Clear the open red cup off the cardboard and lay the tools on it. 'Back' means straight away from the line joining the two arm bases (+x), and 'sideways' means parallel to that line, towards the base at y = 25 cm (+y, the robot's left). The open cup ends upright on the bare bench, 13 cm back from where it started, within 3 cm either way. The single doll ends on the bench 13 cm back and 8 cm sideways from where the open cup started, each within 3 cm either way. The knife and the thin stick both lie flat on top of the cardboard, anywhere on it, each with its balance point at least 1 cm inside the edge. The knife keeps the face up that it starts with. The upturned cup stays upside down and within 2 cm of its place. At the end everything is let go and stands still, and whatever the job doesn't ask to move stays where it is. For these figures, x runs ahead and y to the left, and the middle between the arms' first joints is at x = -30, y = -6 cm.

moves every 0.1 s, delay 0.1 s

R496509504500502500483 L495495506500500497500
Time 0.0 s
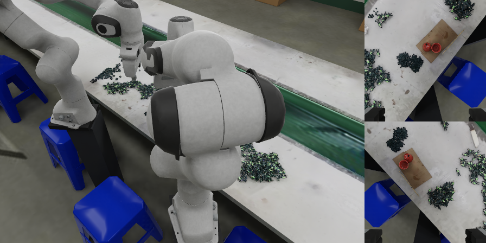C546 R499660437500600499599501511078e513573323 L451662475497600501492501400078e338573482

R493518508500504500483 L490491512499500494500
R488530512500506500500 L483484520499500492500
R484542515499507500506 L475480528499500490500
R480549517498508500500 L468479533500501489500
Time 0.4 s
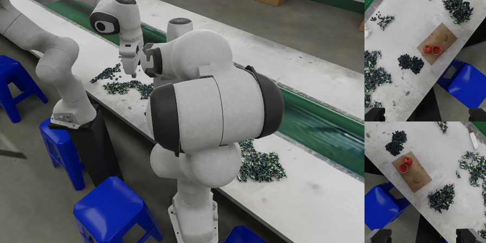C546 R498662439500600502600500508060e513572326 L451659477500600500493500400078e335575483

R478552518497508500500 L464479534500501488500
R478552518497508501500 L463480533500501488500
R478551518497508501500 L464481531501501488500
R478550518497509501500 L465483530501501488500
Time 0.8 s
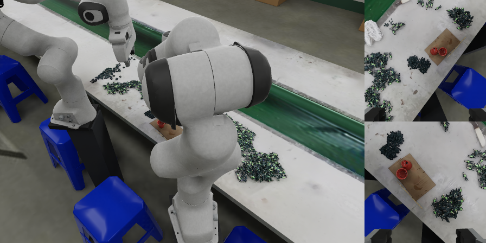C546 R493675444501600502600499502060e510568339 L444651486510599499493500400078e319585482

R478548519497509501500 L466484529501501489500
R478547520497509501500 L471488525500501489500
R478547522497508501500 L476492521500501489500
R478548523498508501500 L483498513501501492500
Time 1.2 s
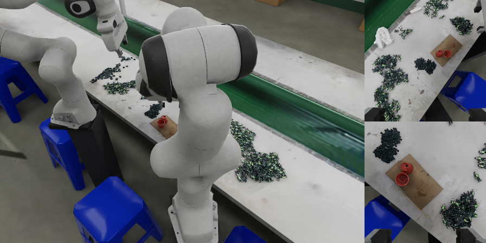C546 R488688448501600502600499494060e507567356 L436644494521598498493500400078e307598479

R479549523498508501500 L487504507502501495500
R479549523498508501500 L491507503502502498500
R480550522498508500500 L493508503
R481550522498507499500 L494508503
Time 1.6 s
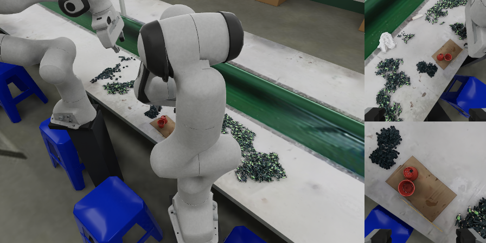C546 R482702454499600501599501485060e504569375 L434643496526597498492500400078e302604478

R482547521498506499500 L495507504
R485538517498505499500 L495506503
R487533515499504499500 L496503502
R489528514499504499500 L497501501
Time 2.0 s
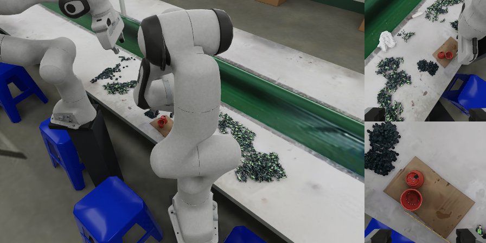C546 R478711458499600500598501480060e502573388 L433644496525597499491501400078e302605478

R491524512500504499500 Le497505504
R493522511500503499500 Le498503506
R494520509
R495518507500502499500 L501500498
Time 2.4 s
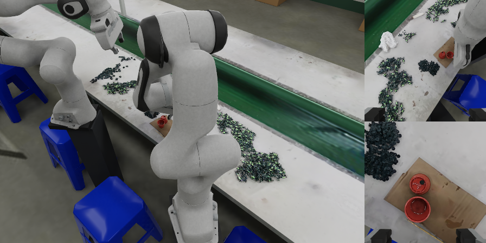C546 R475717461499600500597501477060e501577394 L432645497526596499491502400078e300607477

R496517507500503499500 L501500498
R496516506500503499500 L502500498
R496516506500503498500 L502500497
R496516506500503498500 L502500498
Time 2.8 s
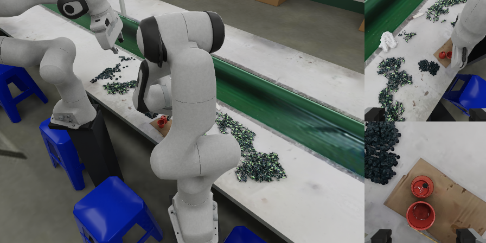C546 R474720462499600500597501474060e499579398 L432645497526596499491502400078e300607478

R496513505 L501500498
R497511504
R499509504
R500508503
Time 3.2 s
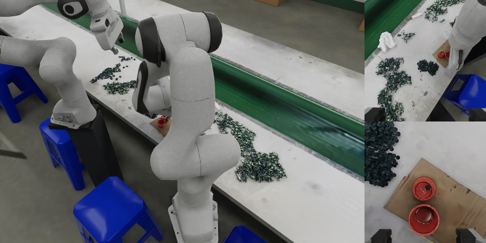C546 R473722463499600500596501472060e498580400 L432645497526596499491501400078e300607479

R500507503
R499507502
R499505501
R499503501
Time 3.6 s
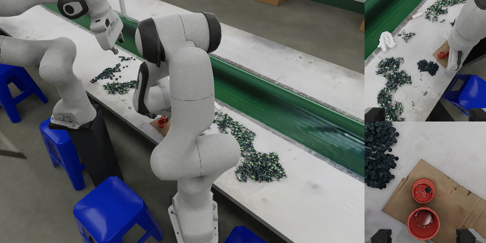C546 R474723464500600500596500472060e498581401 L432645497526596499491501400078e300607479

hold
hold
R501498500
R501498499
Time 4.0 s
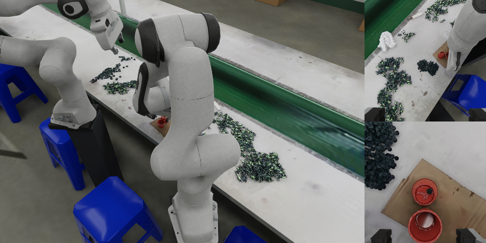C546 R473724464500600500596500472060e498581402 L432645497526596499491501400078e300607479

R501498499
R500498499
R500498499
R500498499
R500498499
R500498499
R500498499
R500498499
R500498499
R500498499
R500498499
R500498499
R500498499
R500499498
R501499498
R501500498
R501500498
R501507498
R501513499
R501517500
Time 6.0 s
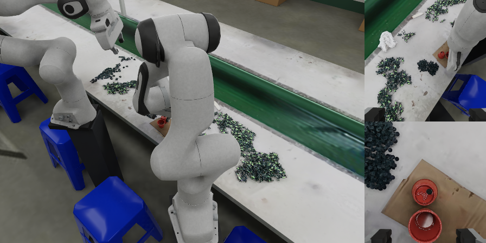C546 R473724464500600500596500472060e498581401 L432645497526597499491501400078e300607479

R501520502
R501519504
R500521504
R500521505
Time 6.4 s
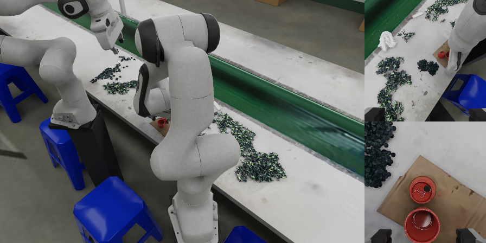C546 R474725463501600500596499473060e497582402 L432645497526597499491501400078e301607479

R499521506
R499521506
R499521507
R499518508
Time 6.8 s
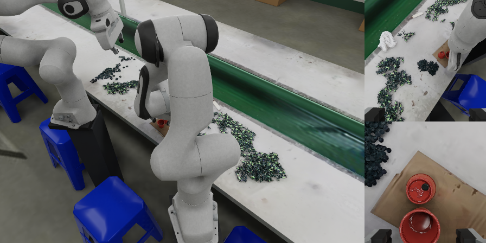C546 R474728462501600500596499473060e497583404 L432645497526597499491501400078e301607479

R498515509
R498513509
R498512509
R499512509
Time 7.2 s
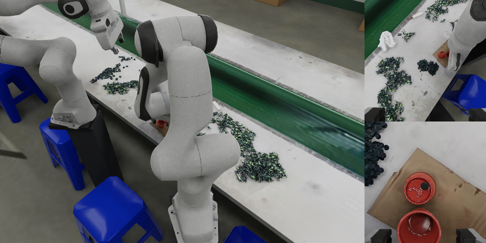C546 R474729462500600499596499473060e496585406 L432645497526597499491501400078e301607479

R499512509
R499511508
R499509506
R499505503
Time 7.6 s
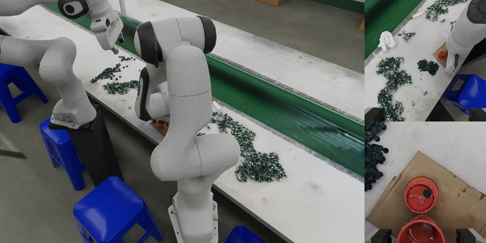C546 R474731464500600500596500472060e496586407 L432645497526597499491501400078e301607479

hold
R500498500
R500496499
R500496499
